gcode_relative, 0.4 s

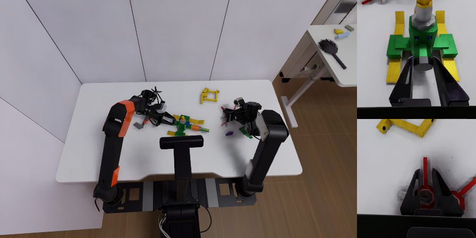R 408 -283 14, 73 46 -50, 40 -89 -23, 18. L 332 19 43, -28 -88 -38, -95 30 0, 29. Camera -144 24 921, 49 -3 -87, -5 -100 1

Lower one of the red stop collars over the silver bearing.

T1 G91 G1 X0.1 Y0.1 Z-0.3 A0.1 B0.0 C-0.1 S0.0
T2 G91 G1 X0.0 Y0.0 Z0.0 A0.0 B0.0 C0.0 S23.1
